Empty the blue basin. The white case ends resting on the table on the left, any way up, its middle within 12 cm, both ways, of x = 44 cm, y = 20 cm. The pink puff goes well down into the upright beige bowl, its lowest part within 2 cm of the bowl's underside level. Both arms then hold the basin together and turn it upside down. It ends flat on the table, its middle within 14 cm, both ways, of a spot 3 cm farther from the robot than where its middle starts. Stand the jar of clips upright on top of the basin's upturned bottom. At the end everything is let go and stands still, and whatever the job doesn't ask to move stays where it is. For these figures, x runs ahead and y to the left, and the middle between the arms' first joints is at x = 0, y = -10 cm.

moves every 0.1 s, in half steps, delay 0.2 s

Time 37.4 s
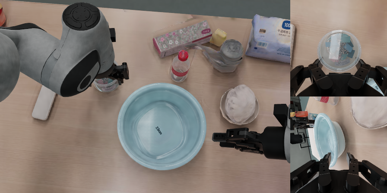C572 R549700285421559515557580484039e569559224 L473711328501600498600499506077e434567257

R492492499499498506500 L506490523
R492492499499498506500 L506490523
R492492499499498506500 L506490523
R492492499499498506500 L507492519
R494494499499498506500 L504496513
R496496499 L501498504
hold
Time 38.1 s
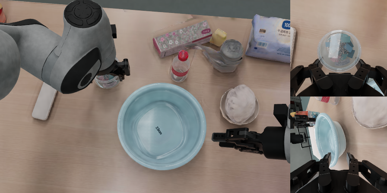C572 R548699285420558515556581484039e569559225 L474710331501600500600499507077e434567257

hold
hold
hold
hold
hold
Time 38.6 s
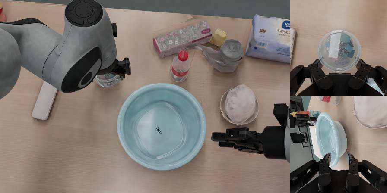C572 R548699285419557515555582484039e569559225 L474710331501600500600499508077e434567257

L496500497
hold
hold
hold
L498508500
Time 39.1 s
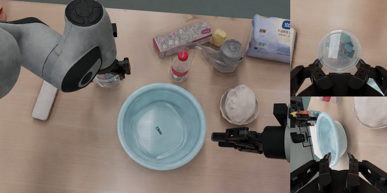C572 R548699285419557514555582484039e569559226 L474710331500600500600500508077e434567258

L498516500
L500522500
L502526500
L506520501
L508514503
L507506505503500496514
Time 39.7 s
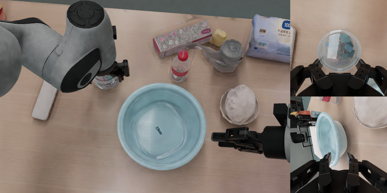C572 R548699285419557514555582484039e569559226 L473713330499600499600501508077e434568259

L507504505503500496509
L506504503503500496509
L506504503
L506506499
L504506499
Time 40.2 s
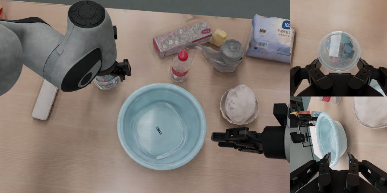C572 R548699285419557514555582484039e569559226 L473713331499600499600501508085e434569260

L505506497
L505506497
L505506497
L505506497
L505506497
L505504481
L506500462
L506494448
L504486440
L503444446
L499406453
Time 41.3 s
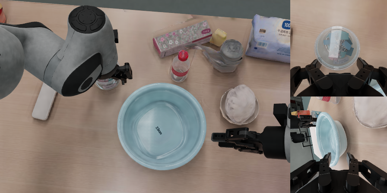C572 R548699285419557514555582484039e569559226 L474715328500600499600500507085e434568259

L493390456502504498500
L482392450502506498500
L476424448500510486492
L476454448498516473492
L476482448496518465489
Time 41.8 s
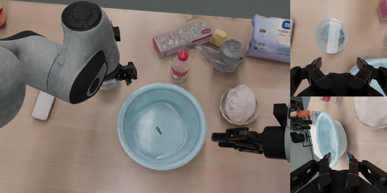C572 R548699285419557514555582484039e569559226 L478701323506600500600494508084e438562245

L480496450495520459494
L485504453493522454490
L491504456493522452494
L497504457496522451490
L502502460496520449493
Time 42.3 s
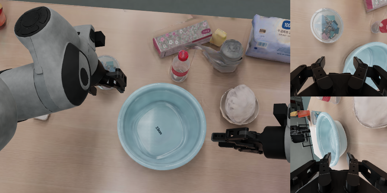C572 R548699285419557514555582484039e569559226 L477698317530595496595470499067e440559236

L504504460496520447489
L506506462496520447494
L506504473498516459500
L508504477498514461488
L513500480498512461487
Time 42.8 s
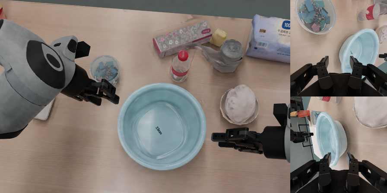C572 R548699285419557514555582484039e569559226 L477699310555582487582443491052e437560238

L517498484498512459491
L514498488498510459500
L514498490498510459500
L514496490499510457500
L513494496501508466500
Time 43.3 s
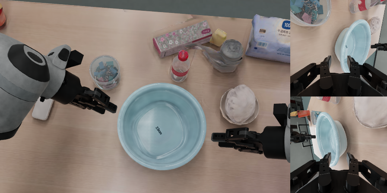C572 R548699285419557514555582484039e569559226 L477700305569570480569429487040e433562245

L512494502502504474500
L513492508503502482500
L513488508504500486500
L511486508504500486500
L509486506504500488500
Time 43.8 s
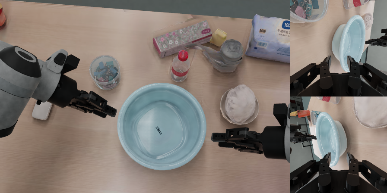C572 R548699285419557514555582484039e569559226 L478702303575561476560421486040e429564251

L509486506504500488500
L509486506504500488500
L509486506504500488500
L510486504504500488500
L510488504504500488500
L510488504504498488500
L510488504504498488500
L510488504504498488500
L508488503504500488500
L508488503504500490500
L506490503501500492500
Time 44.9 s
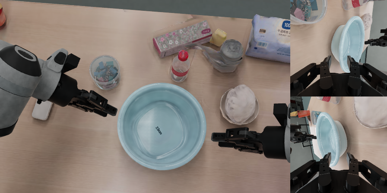C572 R548699285419557514555582484039e569559226 L478701304576560477559420485040e428564251

L506492503501500492500
L506492503501500492500
L506492503501498492500
L505492505501498492500
L503492505501500492500
L504492503503500492500
L504492503503500494500
L504492503503500494500
L504492503501500494500
R489506504 L517502505501500494500
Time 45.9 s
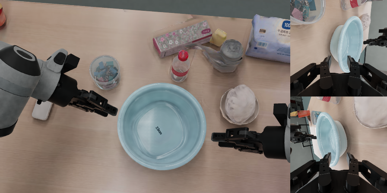C572 R548699285419557514555582484039e568559226 L478701303577559477557419485040e428564251

R478514509 L530512505501500494500
R478514509 L530512505503500494500
R474520512 L536518506
R474524510 L535522508
R476528510 L535522510
R480528509 L531520509
R482528509 L523514510
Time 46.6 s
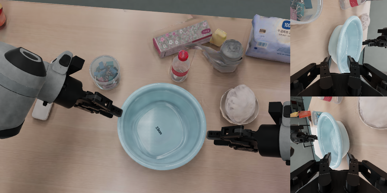C572 R544699286418556515554583483039e567559227 L482703303578557476556418486040e428566254

R484528512 L515510508
R484526514 L511506510
R482528513 L509506509
R484526512 L509504508
R488524510 L509504508
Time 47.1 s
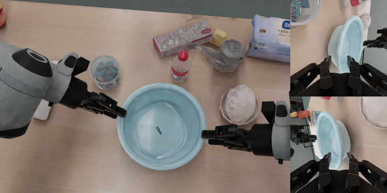C572 R541701287418556514554583482039e565560230 L484704303579557476555418486040e428567256

R493522507 L509504508
R497518508 L509504508
R497516508 L509504508
R497516508 L509504506
R497516508 L506504503
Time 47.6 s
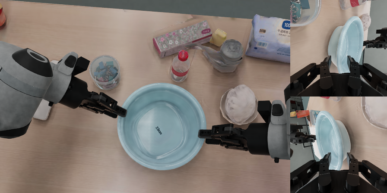C572 R540702287418556514554582482039e564560232 L485704304579557477555418485040e428567256

R495516505 L504502503
R495516505
R495516505
R495516505
R495516505
R497516504
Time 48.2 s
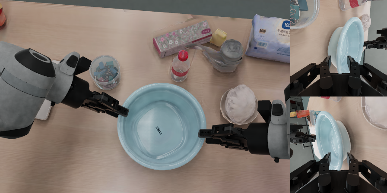C572 R540702288419556514554582483039e564560233 L485705304579558477555418484040e428567257

R500512502
R500508502
R502502502
hold
hold
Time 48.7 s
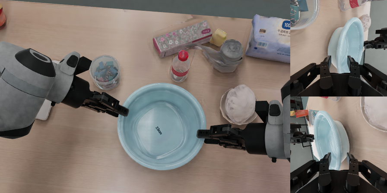C572 R540704288419557514555582484039e563561235 L486705304579558477555418484040e428567257

hold
R500498502502500500460 L500500500500500500460
R500500502502500500460 L500500500498500500460
R500500502500500500463 L500500500500500500463
R500500502500500500472 L500500500500500500473
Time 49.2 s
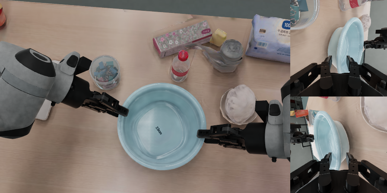C572 R540704288419557514555582484032e562561235 L486705304579558477555418484032e428567257

R500500500500500500481 L498500500500500500483
R500502500500500500488 L498500498498498500489
R500502498500500500488 L498500498498498500489
R500500498500500500488 L498500498498498500489
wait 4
R502470498504502513490 L498470498494498487490
R503440496510504526490 L499440496490498474490
R505416493514504537490 L499414494486500461490
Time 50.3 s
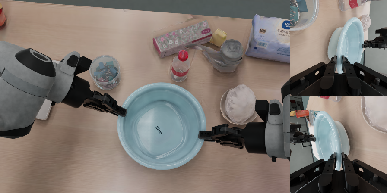C572 R540704288419556514554582484011e563561235 L486705304579557478555418484011e428567257

R506402491517506543490 L501398494487500453490
R506402489517506545490 L501396496488502451490
R506406487517506545490 L499400496488502451490
R506410485515504543490 L499404496488502451490
R506414485515504543490 L499406494488502449490
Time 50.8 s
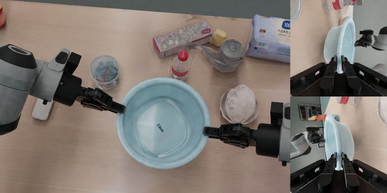C572 R540691289409535522533594489010e566561234 L486692303590537475536407491010e424567256

R509418483515502545490 L499408494486502447490
R509422481515502545490 L501408492486502447490
R507450483509500530490 L501430494488502460490
R505476485505498517490 L501454496492502472490
R502490486501496506490 L498470500495502483490
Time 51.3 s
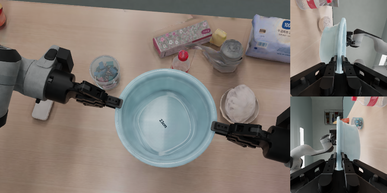C572 R541675288404505529505600498010e569562236 L486678302596510474510401498011e419569257

R500492490501496504490 L496476499496502487490
R500490490 L496478501498502489490
R498490489 L494478499498502489490
R498492488 L494478499497502491490
R498492488 L494478499497502491490
